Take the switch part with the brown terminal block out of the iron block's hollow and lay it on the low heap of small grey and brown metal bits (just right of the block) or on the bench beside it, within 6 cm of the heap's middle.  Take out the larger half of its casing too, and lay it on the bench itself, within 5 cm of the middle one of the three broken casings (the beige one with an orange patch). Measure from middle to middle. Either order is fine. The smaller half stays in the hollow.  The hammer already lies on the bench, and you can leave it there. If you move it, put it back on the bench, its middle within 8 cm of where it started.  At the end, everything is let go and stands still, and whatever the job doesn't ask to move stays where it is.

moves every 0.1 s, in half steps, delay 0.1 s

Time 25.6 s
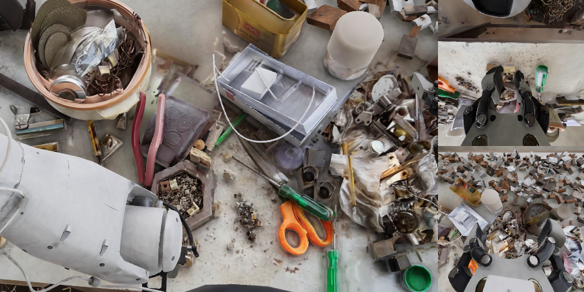C572 R584671333502555583600500497121e590687222 L474720274501600501400501506021e430591281

L497516496
L498516498
L500512498
L500506498500502500514
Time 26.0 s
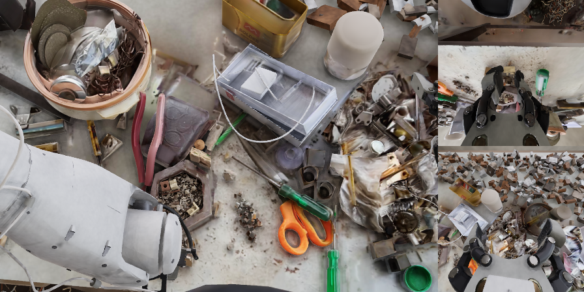C572 R584671333502555583600500497121e590687222 L474723274501600500400500506021e431593282

L500502498500502500512
L500502498500500500510
hold
hold
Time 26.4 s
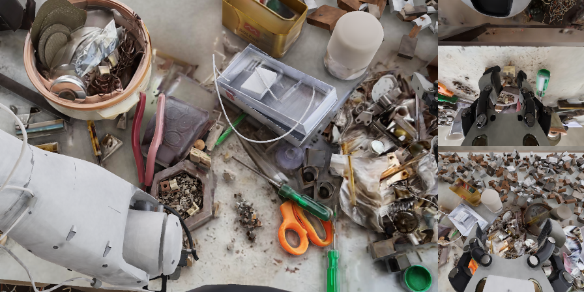C572 R584671333502555583600500497121e590687222 L474723274501600501400501506032e431593282

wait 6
L500474502500498500500
L501450506500494500500
L505448538502488498500
L508460563502482498500
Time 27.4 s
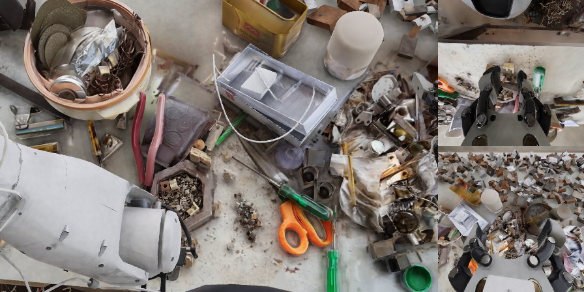C572 R584671333502555583600500497121e590687222 L474717275501600499400501502032e429590280

L508468574502480500500
L508478576502480500500
L510486579502480500500
L508490576502482500500
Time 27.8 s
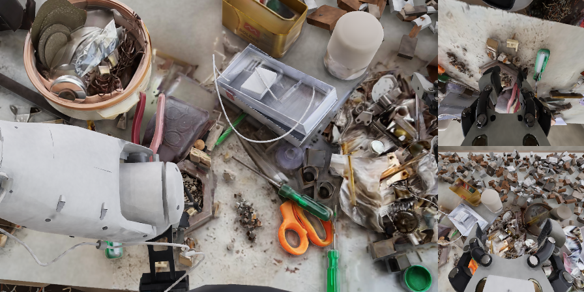C572 R584671333502555583600500497121e590687222 L475712289501600500401501488032e427588278

L506494564502484500500
L505496550502488500500e522496501
L503498540500490500500e526494499
L501496536500492502500
